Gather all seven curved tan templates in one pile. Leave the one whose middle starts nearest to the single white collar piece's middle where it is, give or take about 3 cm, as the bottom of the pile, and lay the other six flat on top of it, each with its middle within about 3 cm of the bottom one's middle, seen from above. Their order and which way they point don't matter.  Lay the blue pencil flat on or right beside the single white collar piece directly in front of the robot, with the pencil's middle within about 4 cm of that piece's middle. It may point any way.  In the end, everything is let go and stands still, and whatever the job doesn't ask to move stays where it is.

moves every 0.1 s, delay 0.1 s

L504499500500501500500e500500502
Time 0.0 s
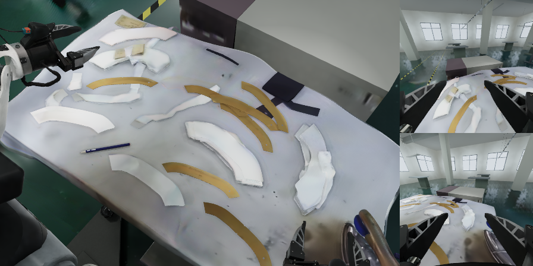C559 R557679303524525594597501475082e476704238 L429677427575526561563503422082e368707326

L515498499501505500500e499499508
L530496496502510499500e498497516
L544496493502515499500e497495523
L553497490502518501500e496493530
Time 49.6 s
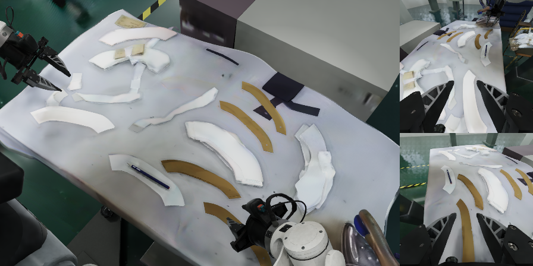C559 R520720325455569557578500562047e508677222 L409701411569569478469500405050e324634360

hold
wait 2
R500505500
R500509500
R500518499
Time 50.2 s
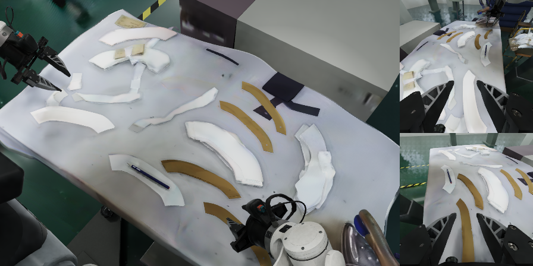C559 R520721325455569557578500562047e508677222 L409701411569569477469500405050e324634360

R500525499500499500500e502498501
R500527499e503498501
R501524498
R501515500
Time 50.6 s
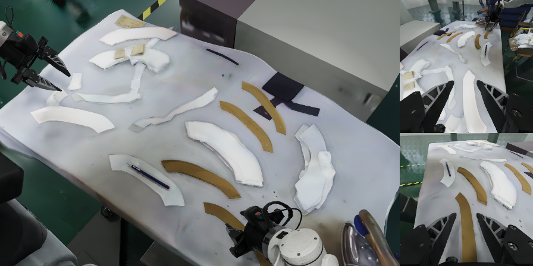C559 R520731325455569556577500563047e508677222 L409701411569569477469500405050e324634360

R500508501
R501502501
hold
hold
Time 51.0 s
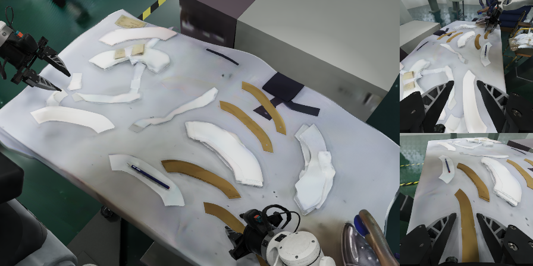C559 R520734324455569556578500563047e508678223 L409701411569569477469500405050e324634360

hold
R501501501
R501503501
R501506501
R500507501
R500505500
R500503500
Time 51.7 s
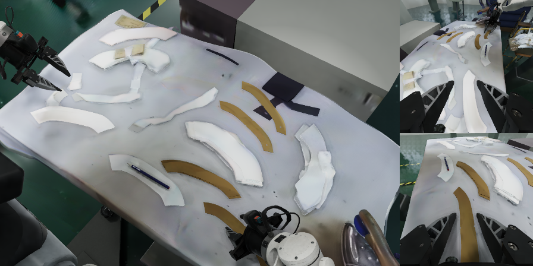C559 R520736325455569556578500563047e508679223 L409701411569569477469500405050e324634360

R500502500e504496500
Re504496500
hold
hold
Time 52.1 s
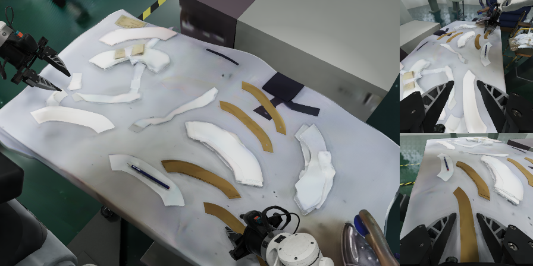C559 R520737325455569557578499563046e508678223 L409701411569569477469500405050e324634360

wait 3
R500502499
R500503500
R500503500
R500503499
R500503499
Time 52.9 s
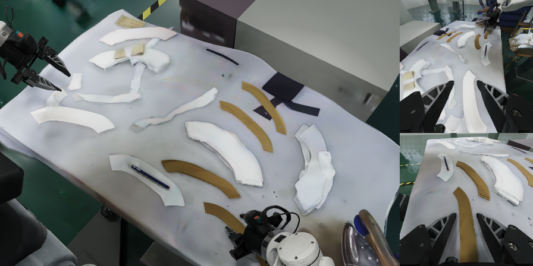C559 R520736325455569557577499563046e508678224 L409701411569569477469500405050e324634360

R500503499
R500503499
R500503499
R500503499
R500503499
R500503499
R500503499
R500503499
R500503499
R500503499
R500503499499500500467
R500502499499500500468
R500500499499500500481
R500499499499500500487
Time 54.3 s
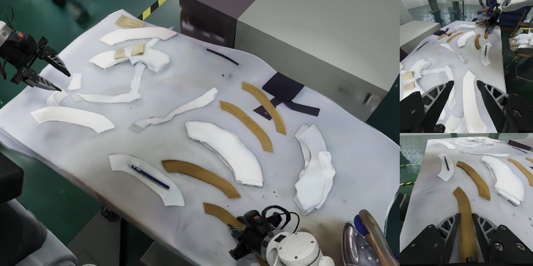C559 R520737325454569556577500564027e508678224 L409701411569569477469500405050e324634360

R500495499500500500487
R500490499500500500487
R500480500
R500473501
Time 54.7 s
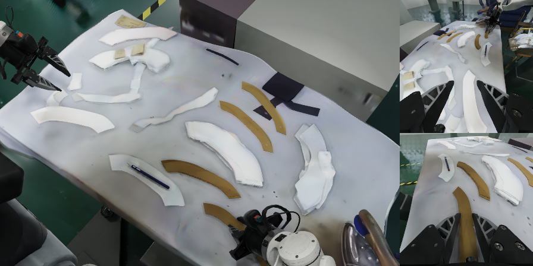C559 R520734324454570555577500563027e509677223 L409701411569569477469500405050e324634360

R500477501
R500483501
R499491501e504492497
R499495501e503494498
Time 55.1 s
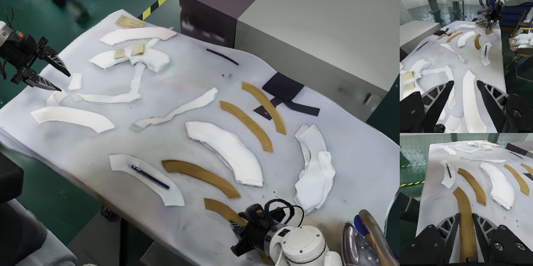C559 R520727325454570556577500563027e510674222 L409701411569569477469500405050e324634360

hold
R499498501
R499498501
R499498501
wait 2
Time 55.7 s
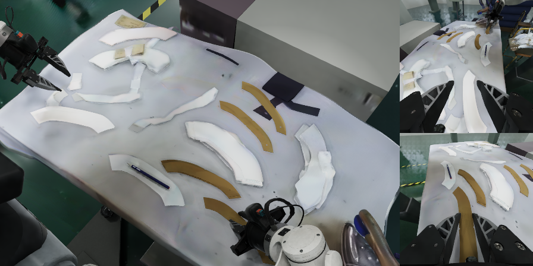C559 R520726325454570555577500564027e511673222 L409701411569569477469500405050e324634360

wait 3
R496498506500498500490
R492496513500497500490
R482492528500493500490
R474489539500490500490
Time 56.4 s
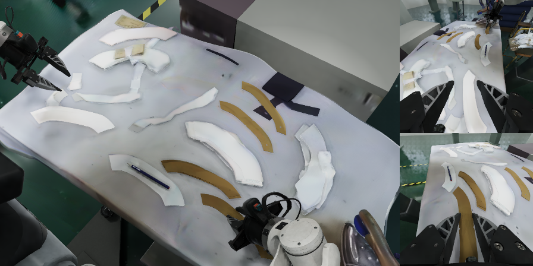C559 R517725328452570554575500566027e512675226 L409701411569569477469500405050e324634360

R470490547501488500490
R469493550501487500490
R468501551501487500490e508509557
R469508550501487499490e505505557
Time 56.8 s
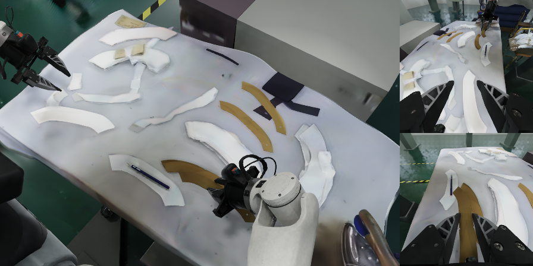C559 R505723347443569545562500578027e515681244 L409701411569569477469500405050e324634360

R477516537500490499490
R483518527500493500490
R493519513499497500490
R497517505e502497507
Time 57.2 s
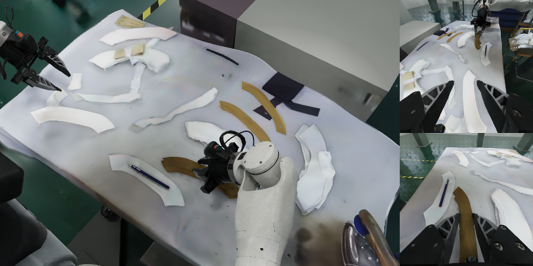C559 R496729361438569538552499585027e515684261 L409701411569569477469500405050e324634360

R501512501e505494501
R501507499
R501502500
hold
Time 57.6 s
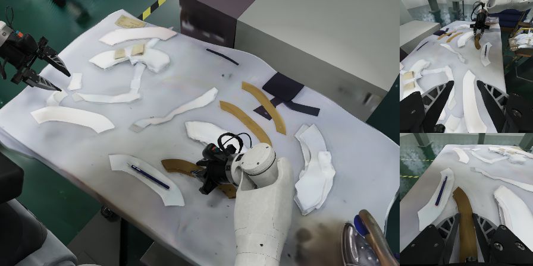C559 R496733361438569537552500586027e516683262 L409701411569569477469500405050e324634360

hold
hold
R501501500500500500518
R501500500500500500518
R502494499500500500513
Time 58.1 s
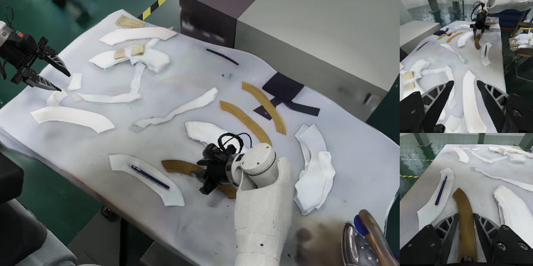C559 R496733361438569537552500586037e516682262 L409701411569569477469500405050e324634360

R503489498
R511480501500502500500e511487497
R518474503500504500500e513483497
R532477512501510499500
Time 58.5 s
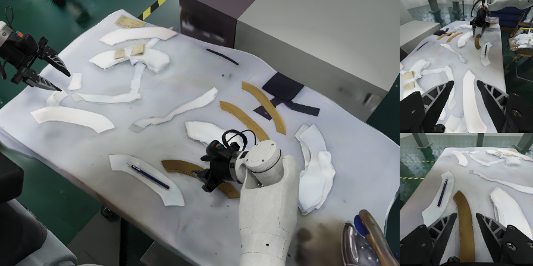C559 R499727361439569538554501584045e518680262 L409701411569569477469500405050e324634360

R540482519500514499500
R550487525500518500500
R553489529501520500500
R554497529500521500500
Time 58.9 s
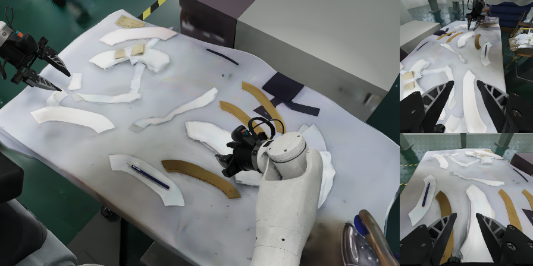C559 R516721369449570551570500571045e521676264 L409701411569569477469500405050e324634360

R553502529500520500500
R549508526500518500500
R546511525500518500500
R533509518500513501500
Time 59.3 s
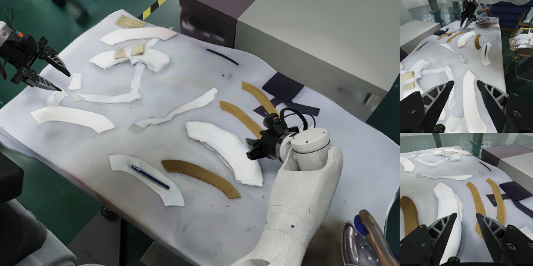C559 R538723380466570563587499549045e520675272 L409701411569569477469500405050e324634360

R521505511500508501500
R511502505500504500500
R503500502
hold
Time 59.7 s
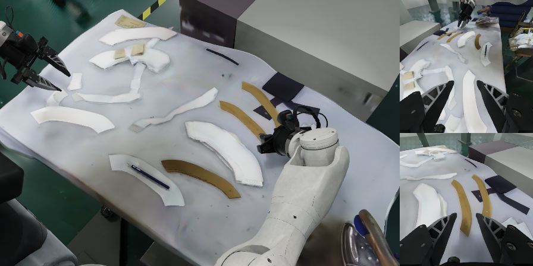C559 R545725384472570566592500539045e519674278 L409701411569569477469500405050e324634360

hold
R499505503501501500500
R498511504501502500500
R496522505500503501500
R496528507499504501500
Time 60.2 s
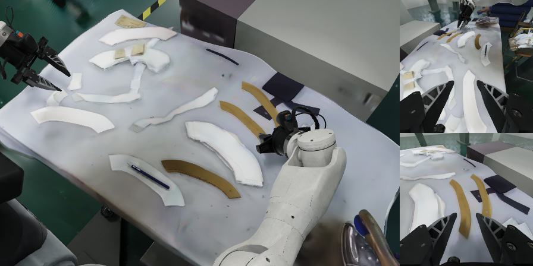C559 R545728386474569567593499537045e518675278 L409701411569569477469500405050e324634360

R496524505499503500500
R497518501500502500500
R498512499
R498508499
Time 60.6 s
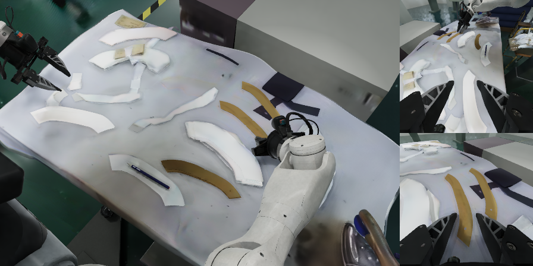C559 R545736388477569568594499533045e516677281 L409701411569569477469500405050e324634360

R499503500500500501469
R500503500499500500469
R500503499499500500482
R499502499499500500487
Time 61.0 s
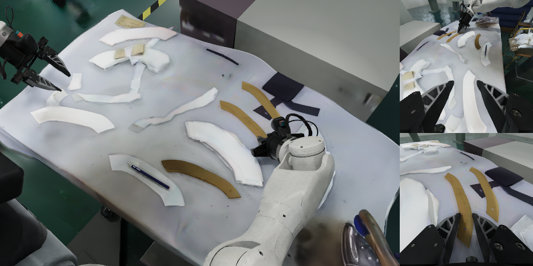C559 R544736388476569568594499533028e516677281 L409701411569569477469500405050e324634360

R499497498499500500487
R499492499500500500487
R500482499
R500475499
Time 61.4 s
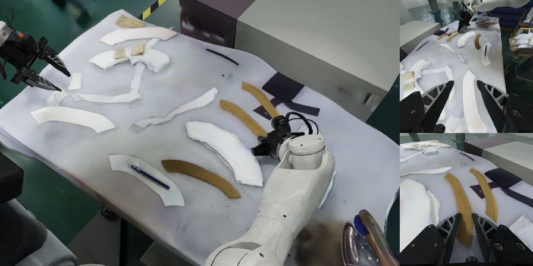C559 R544734388477569568594499533027e516677280 L409701411569569477469500405050e324634360

R500477500
R499482502
R500491501
R500495501
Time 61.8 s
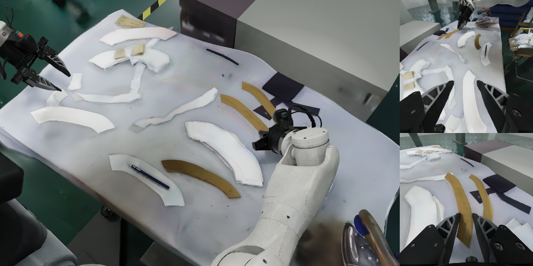C559 R544727387476569568594499533027e518676278 L409701411569569477469500405050e324634360

hold
hold
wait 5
R495498493500498500490
R490496487500496500490
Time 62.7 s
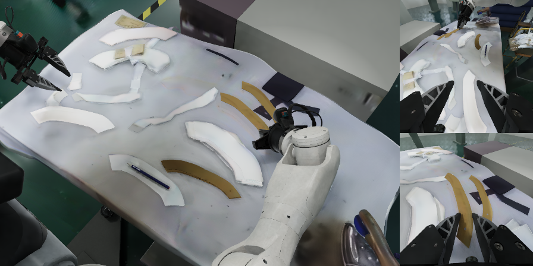C559 R544726387476569568594499534027e518676277 L409701411569569477469500405050e324634360

R479493473499491500490
R468490462499487500490
R464493455500485500490
R460498453500484500490
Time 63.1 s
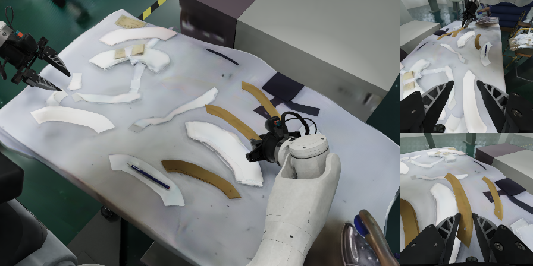C559 R534722375466569564588500547027e520677265 L409701411569569477469500405050e324634360

R460506452500484500490
R460512453500484500490e494505462
R468519461499488500490e492507472
R477522472499492500490
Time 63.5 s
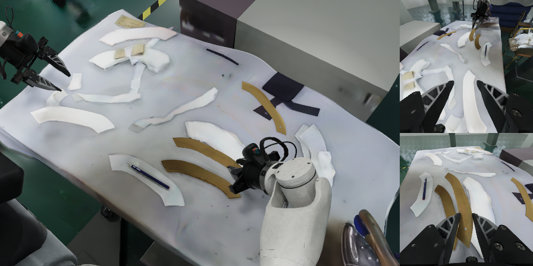C559 R519724357453569555576499565027e520677250 L409701411569569477469500405050e324634360

R488522484499495500490
R495521493
R498514498
R498509499
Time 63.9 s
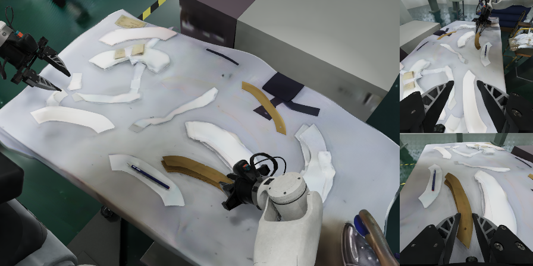C559 R515731351450570552572500570027e518679246 L409701411569569477469500405050e324634360

R499504500
R499504499
R499503499
R499503500
R499502500
R499502500
hold
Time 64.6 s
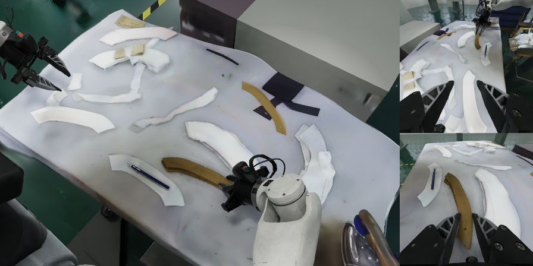C559 R514732351450570552572500570027e518679246 L409701411569569477469500405050e324634360

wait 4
R500500500500500500518
R500500500500500500518
R501494498500500500513
R502488497
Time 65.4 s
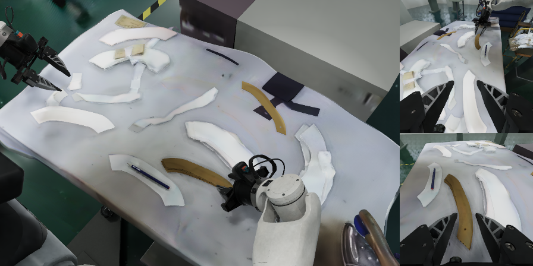C559 R514732351450570552572500570044e518679246 L409701411569569477469500405050e324634360

R511479502500504500500
R519474508501507500500
R531475523501514499500
R539480536501521499500
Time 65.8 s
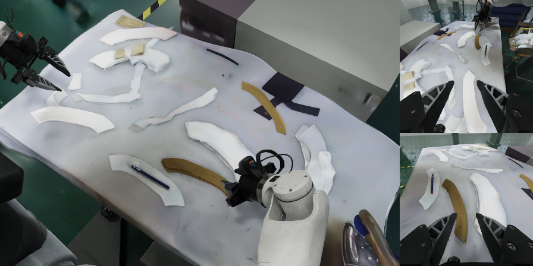C559 R520725353454570555577500563045e519678246 L409701411569569477469500405050e324634360

R542485543501524500500
R544488545501525500500
R544495547501525500500
R544500547501525500500
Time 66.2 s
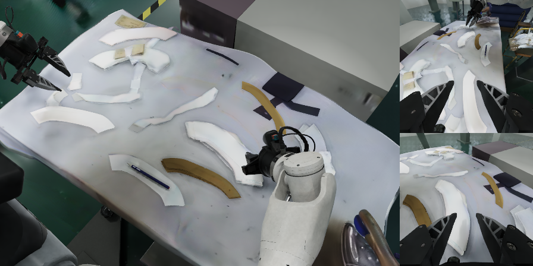C559 R537721370477570568594500533045e518680257 L409701411569569477469500405050e324634360

R541505543500524501500
R539507540501522501500e484506547
R529506529501516500500e487503537
R518503519501511501500
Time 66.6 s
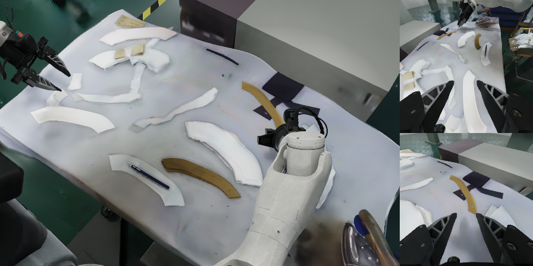C559 R554725387500570572600499501045e513683274 L409701411569569477469500405050e324634360

R511500509500505501500
R503498503
R501497500
R500498500
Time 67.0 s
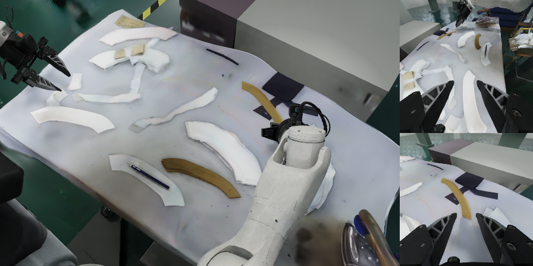C559 R557725390504569572600500494045e512683279 L409701411569569477469500405050e324634360

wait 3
R501502502
R501506505
R500514510
R500519514500499499500
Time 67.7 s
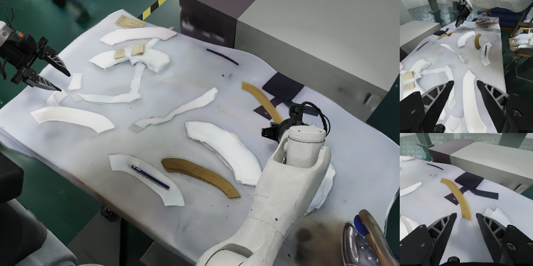C559 R557727392504569572600500494045e512682281 L409701411569569477469500405050e324634360

R500521513
R501519510
R501514506
R500510503
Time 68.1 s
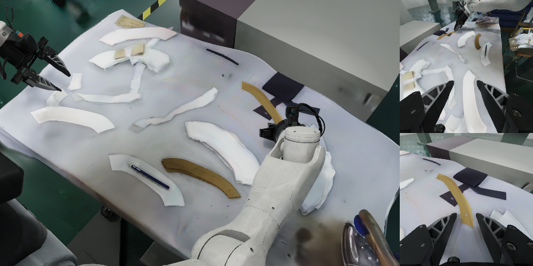C559 R557735396504569572600500495045e510680287 L409701411569569477469500405050e324634360

R500505501
R500503501
R500503500500499500469
R499503500500499500469
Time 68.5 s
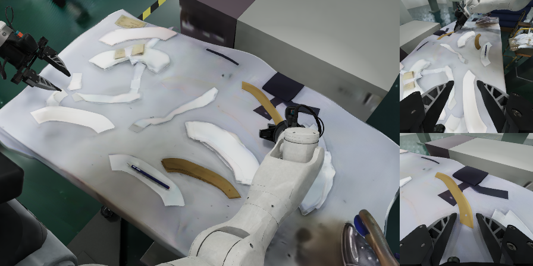C559 R558736397504569572600500495038e510680288 L409701411569569477469500405050e324634360

R500503499499500500482
R500502499499500500488
R500497499499500500488
R500492499500500500488
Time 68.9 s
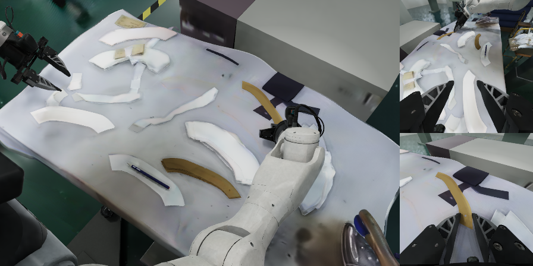C559 R558736397503569572600500496026e510679288 L409701411569569477469500405050e324634360

R500481500
R499474500
R500477501
R500483501
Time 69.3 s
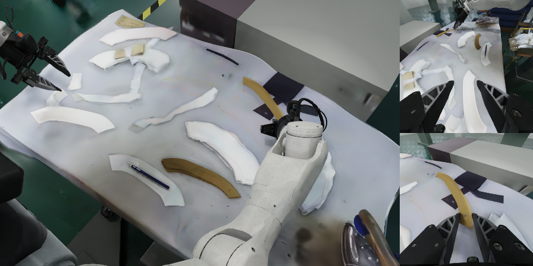C559 R558729396503569572600500496026e511679287 L409701411569569477469500405050e324634360

R500492501
R500495501
R500498501
R500498501
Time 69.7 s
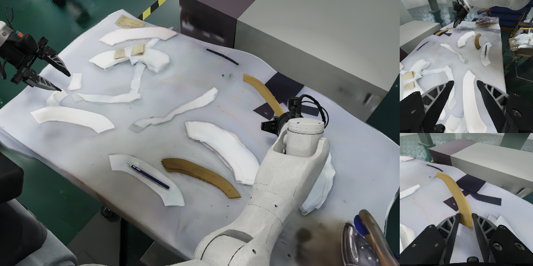C559 R557727396503569572600499496026e512679286 L409701411569569477469500405050e324634360

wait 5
R495497493500498500490
R490496487500495500490
R479494471499490500490
R469491459499486500490
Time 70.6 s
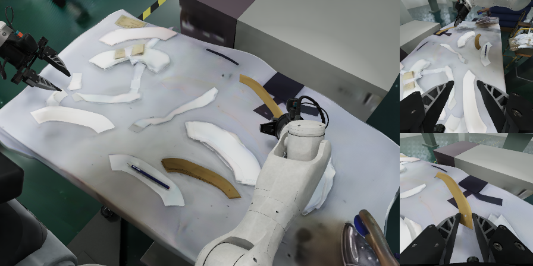C559 R554724393499569573600500501026e513681280 L409701411569569477469500405050e324634360

R464491451499483499490
R462493449499482499490
R461498448500481500490
R460503448500481500490
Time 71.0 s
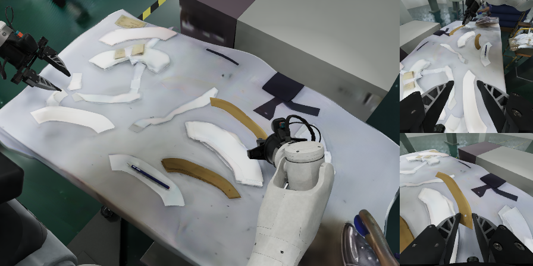C559 R539720374481569570597500526026e516683260 L409701411569569477469500405050e324634360

R462510448499482500490e495501455
R462513449499483500490e492500459
R470518458499487500490
R476521468499489500490
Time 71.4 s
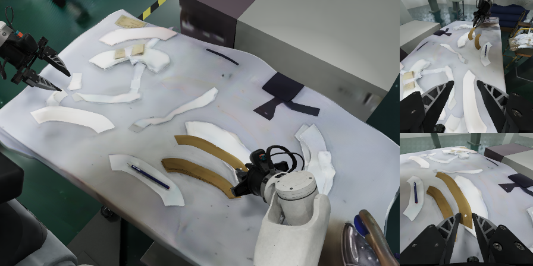C559 R524723354464569563587499550026e515682243 L409701411569569477469500405050e324634360

R486522482499494500490
R495521492
R499515497
R498509498
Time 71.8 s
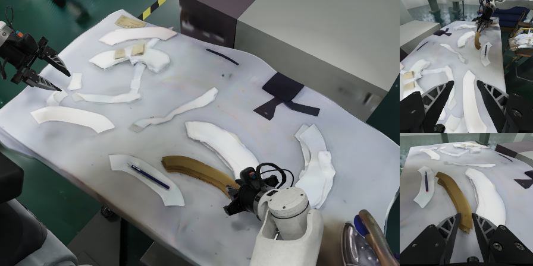C559 R519730348460569560583499556026e513682238 L409701411569569477469500405050e324634360

R499504499
R499503499
R499503499
R499503499
R500502499
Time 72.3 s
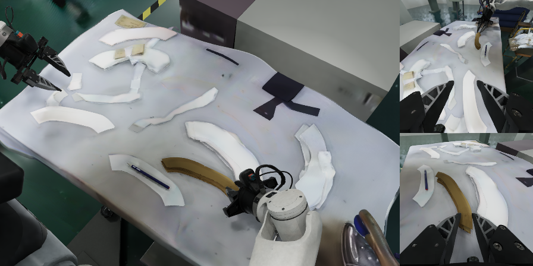C559 R519731347460569560583500556026e513682238 L409701411569569477469500405050e324634360

hold
hold
hold
R500500500500500500515
R500500500500500500515
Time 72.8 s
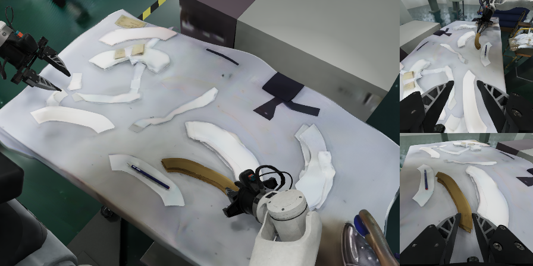C559 R519731347460569560583500556028e513682238 L409701411569569477469500405050e324634360

R501494499500500500510
R502489497
R508477492
R514469488
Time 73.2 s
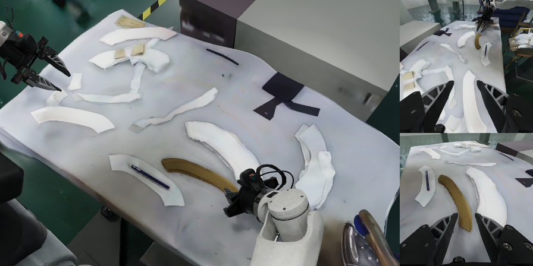C559 R520728346460569560583500556040e513681237 L409701411569569477469500405050e324634360

R527466481
R536468476
R545470472500500499507
R548471470500500499507
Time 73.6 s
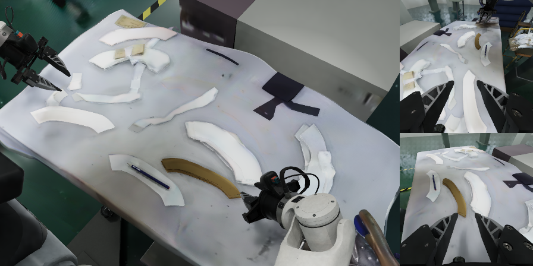C559 R530716337459570559582500557041e517673232 L409701411569569477469500405050e324634360

R548472472501502499506
R544474474
R532480481e510477497
R522485489e509479498
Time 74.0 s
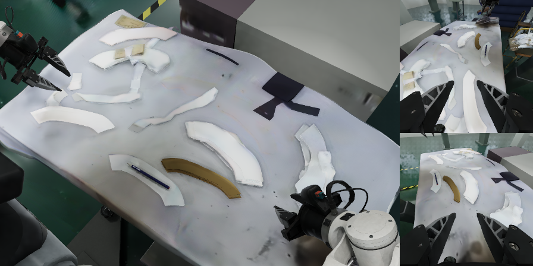C559 R547706326460569560583500556048e521666230 L409701411569569477469500405050e324634360

R510495494
R503498499
hold
hold
